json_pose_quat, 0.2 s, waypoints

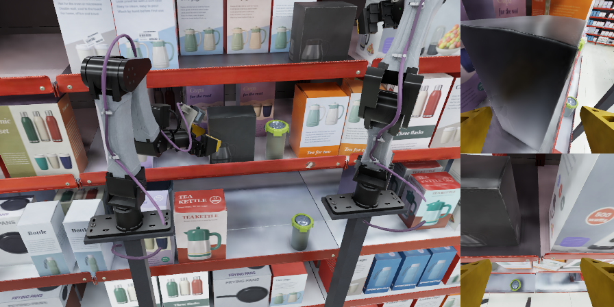R 188 -355 421, 85 -3 -52, 0 -100 5, 93. L 267 87 85, 40 -89 -23, -90 -42 7, 92. Camera -638 152 607, 83 -12 -54, -14 -99 1
{"right": {"position": [0.188, -0.355, 0.421], "rotation": [0.022, 0.871, 0.011, 0.490], "gripper": 0.093}, "left": {"position": [0.267, 0.087, 0.085], "rotation": [0.354, 0.673, -0.404, 0.509], "gripper": 0.092}}

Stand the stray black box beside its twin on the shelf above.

{"right": {"position": [0.188, -0.354, 0.421]}, "left": {"position": [0.289, 0.079, 0.102], "rotation": [0.356, 0.639, -0.412, 0.543], "gripper": 0.093}}
